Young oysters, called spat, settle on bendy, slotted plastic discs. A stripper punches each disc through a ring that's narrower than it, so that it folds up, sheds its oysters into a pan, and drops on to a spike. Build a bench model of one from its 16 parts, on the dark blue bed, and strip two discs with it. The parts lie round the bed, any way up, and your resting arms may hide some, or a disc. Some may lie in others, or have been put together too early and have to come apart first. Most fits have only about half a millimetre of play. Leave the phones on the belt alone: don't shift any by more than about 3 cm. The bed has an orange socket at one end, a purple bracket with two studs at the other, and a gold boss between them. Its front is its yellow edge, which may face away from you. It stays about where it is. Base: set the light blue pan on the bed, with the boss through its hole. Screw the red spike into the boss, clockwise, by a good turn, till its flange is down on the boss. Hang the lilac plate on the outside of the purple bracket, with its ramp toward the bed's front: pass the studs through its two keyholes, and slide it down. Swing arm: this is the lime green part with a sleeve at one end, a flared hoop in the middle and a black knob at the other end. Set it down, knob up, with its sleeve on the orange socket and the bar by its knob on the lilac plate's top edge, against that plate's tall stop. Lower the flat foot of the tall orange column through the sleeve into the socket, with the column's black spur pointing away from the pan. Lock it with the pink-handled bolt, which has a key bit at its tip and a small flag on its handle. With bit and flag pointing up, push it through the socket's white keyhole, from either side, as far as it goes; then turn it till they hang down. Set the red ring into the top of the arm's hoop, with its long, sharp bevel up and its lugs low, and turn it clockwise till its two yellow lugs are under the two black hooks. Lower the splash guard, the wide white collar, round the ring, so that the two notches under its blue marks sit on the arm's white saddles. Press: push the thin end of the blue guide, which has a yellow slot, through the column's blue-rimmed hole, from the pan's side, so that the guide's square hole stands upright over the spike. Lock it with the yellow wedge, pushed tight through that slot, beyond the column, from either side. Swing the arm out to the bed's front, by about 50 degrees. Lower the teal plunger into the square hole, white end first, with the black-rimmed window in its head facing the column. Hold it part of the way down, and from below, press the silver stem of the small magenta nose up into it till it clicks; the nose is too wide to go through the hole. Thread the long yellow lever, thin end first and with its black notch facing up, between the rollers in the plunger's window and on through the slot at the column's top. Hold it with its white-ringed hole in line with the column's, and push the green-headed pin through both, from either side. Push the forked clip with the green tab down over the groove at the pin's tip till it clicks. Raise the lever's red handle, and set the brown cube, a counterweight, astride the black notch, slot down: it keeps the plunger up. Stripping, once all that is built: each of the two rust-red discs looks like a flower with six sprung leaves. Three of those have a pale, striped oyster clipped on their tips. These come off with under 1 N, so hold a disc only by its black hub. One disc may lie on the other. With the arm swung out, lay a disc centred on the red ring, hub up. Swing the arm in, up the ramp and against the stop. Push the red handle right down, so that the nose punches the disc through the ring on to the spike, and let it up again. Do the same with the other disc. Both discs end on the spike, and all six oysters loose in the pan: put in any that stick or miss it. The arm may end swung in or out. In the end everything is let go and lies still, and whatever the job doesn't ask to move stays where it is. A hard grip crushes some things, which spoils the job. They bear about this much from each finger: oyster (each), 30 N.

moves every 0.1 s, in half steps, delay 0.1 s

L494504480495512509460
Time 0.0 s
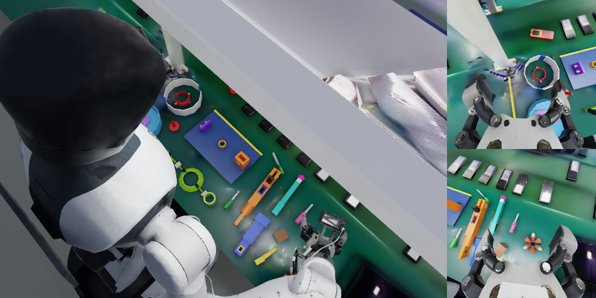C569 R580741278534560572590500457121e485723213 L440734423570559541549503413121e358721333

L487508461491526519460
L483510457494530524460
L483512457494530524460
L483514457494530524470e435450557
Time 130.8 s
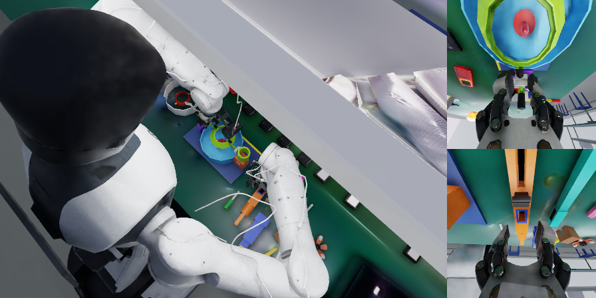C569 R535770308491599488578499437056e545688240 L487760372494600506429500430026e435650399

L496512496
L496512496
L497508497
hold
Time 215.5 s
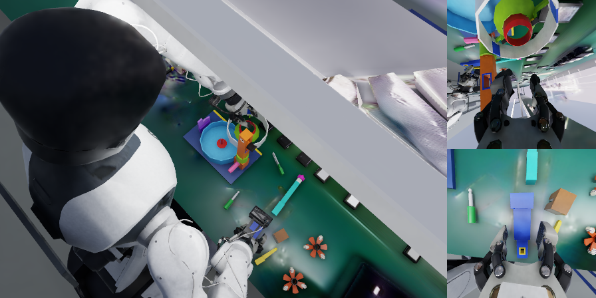C569 R528770273534584542578500438063e491673183 L528732362550582474565484574035e445619372

L523500508498506496500
L519500509
L516500507500502497500
L513498507
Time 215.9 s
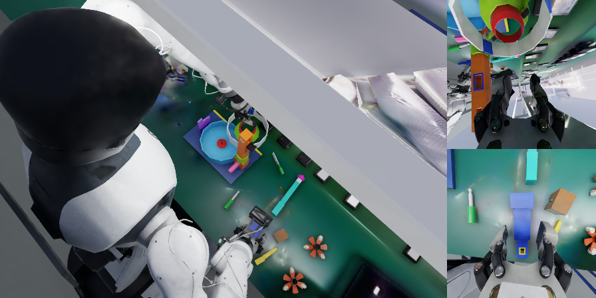C569 R528770273534584542578500438063e491673183 L532731362551581471567483572035e446621372

L511500505501504499500
L511500505
L511500505500502497500
L509500505
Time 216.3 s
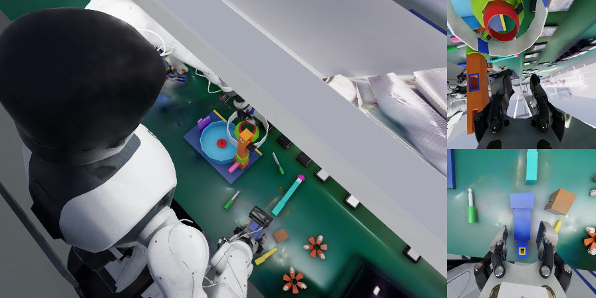C569 R528770273534584542578500438063e491673183 L534731363552580470569482570035e447623372

L504500504e507502490
L502498504e505498489
L502498507
L502498507
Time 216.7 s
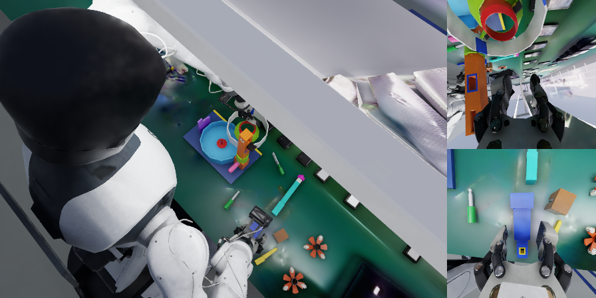C569 R528770273534584542578500438063e491673183 L534731363552580470569482570035e448623371

L502498504
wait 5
R506514508
R509524514
R509522514
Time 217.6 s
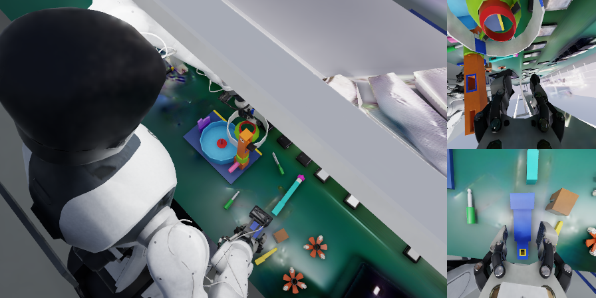C569 R529773274534584542578500437063e493675184 L534731363552580470568481570035e448623371

R509518511
R507516510
R509514508
R506510505
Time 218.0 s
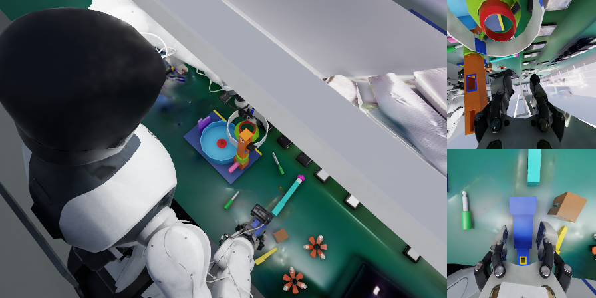C569 R530776276534584542578500438063e497678185 L534731363552580470568481570035e448623371

R506508503
R504510504
R506510505
R507510507
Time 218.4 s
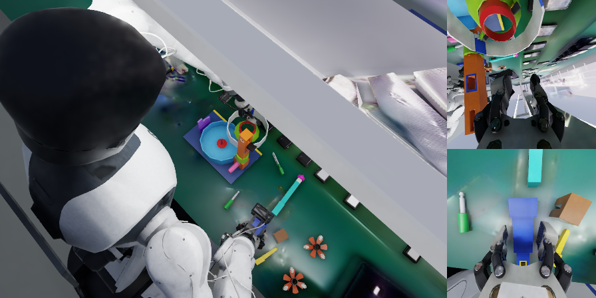C569 R530778277534584542578500438063e498680186 L534731363552580470568481570035e448623371

R506508505
R504504501
hold
hold
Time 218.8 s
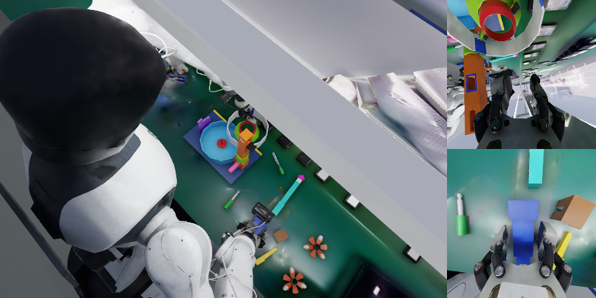C569 R531778278534584542578500438063e499681187 L534731363552580470568481570035e448623371

hold
R503500500499500499460
R501500501499500499460
R499500501500500500460
R499502499500500500460
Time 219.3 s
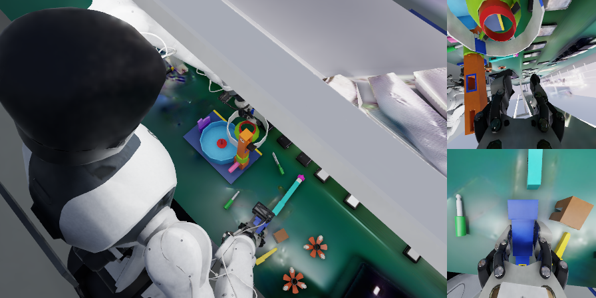C569 R531778278535584542578499437043e500681187 L534731363552580470568481570035e448623371

R499502499500500500460
R499502499500500500460
R499484499
R499468499
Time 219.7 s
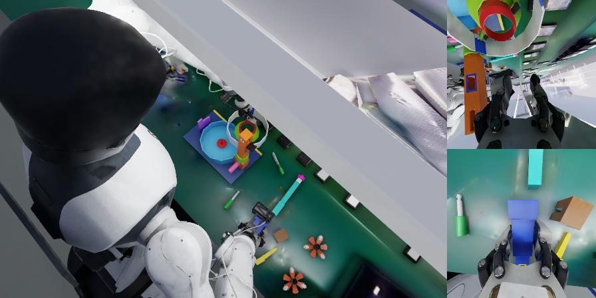C569 R531778277534584541578499438043e499679186 L534731363552580470568481570035e448623371

R500444503
R501432501
R503456503
R501484501
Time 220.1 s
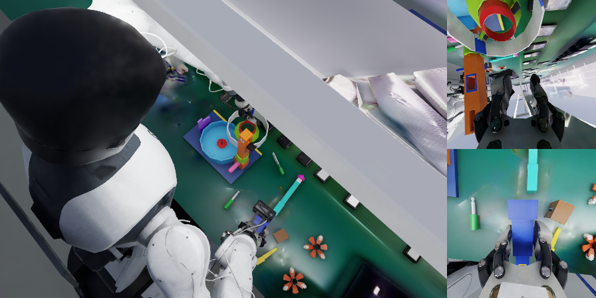C569 R531768278534584542578499438043e495676184 L534731363552580470568481570035e448623371

hold
hold
R503498503
R503498503
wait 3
R501504523504486493490
R500508547509472487490
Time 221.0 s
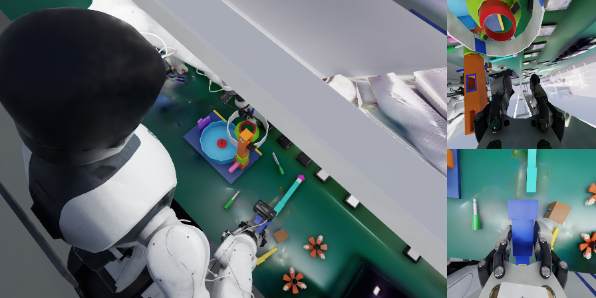C569 R531767280535583544580498440043e497675185 L534731363552580470568481570035e448623371

R493510554511466485490
R490510551511468485490
R485506551511468485490
R482502552511466485490
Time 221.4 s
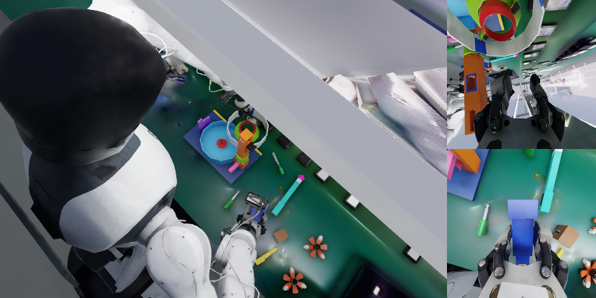C569 R530769291531574559592493460043e507676189 L534731363552580470568481570035e448623371

R476498549509466487490e566494532
R473496546508466486490e571490539
R469492545508466483490
R469490545506468481490
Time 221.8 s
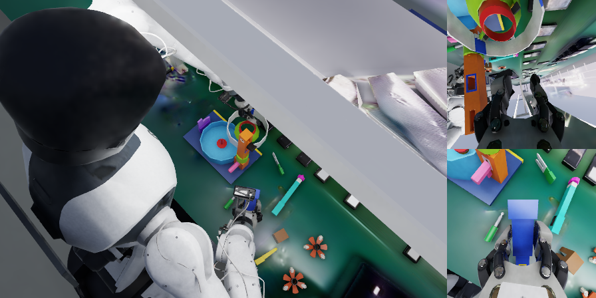C569 R524767301523567571597484483043e518676194 L534731363552580470568481570035e448623371

R467488544505468480490
R472482545506468479490
R472478545506472479490
R473478543508474477490
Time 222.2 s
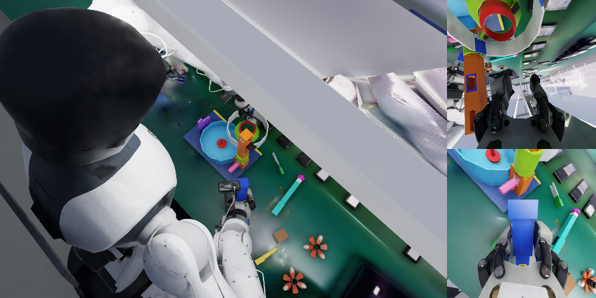C569 R518764310516561577595469505043e520680197 L534731363552580470568481570035e448623371

R472476545506474476490
R473476543505476474490
R473472546506478473490e467550500
R473474549508480471490e466554501
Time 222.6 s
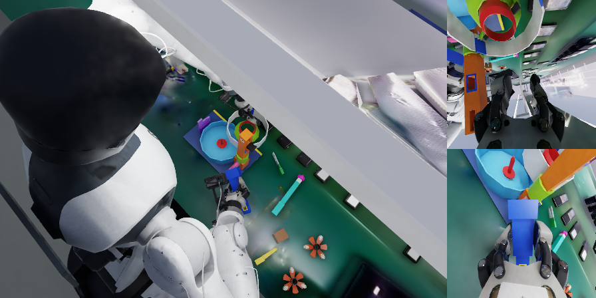C569 R512759318512556582584450521043e516688197 L534731363552580470568481570035e448623371

R472474550509482473490
R471472552508480471490
R466472553510480471490
R462472558513482471490e464562521
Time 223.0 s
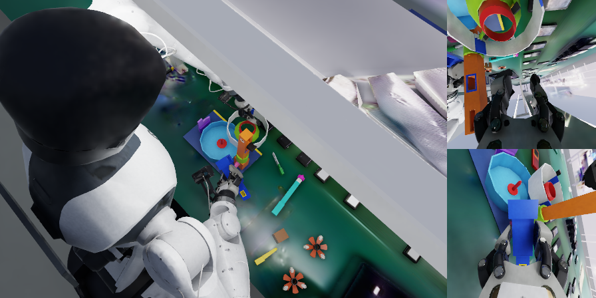C569 R506754329511548587567432529043e510699199 L534731363552580470568481570035e448623371

R457478555512482473490e458564524
R454478555512484476490
R469488536508490486490
R467488535509490484490
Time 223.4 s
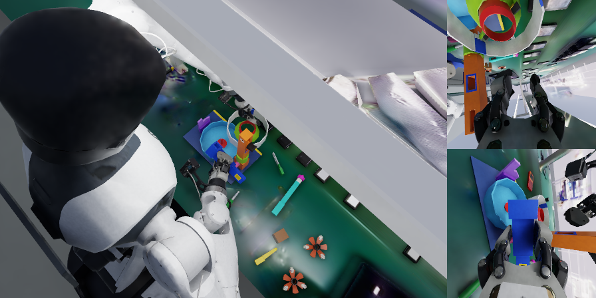C569 R498750338509539592551419530043e504710204 L534731363552580470568481570035e448623371

R459484544512488476490
R462486538509490484490
R467484541512492484490
R465478552516492477490
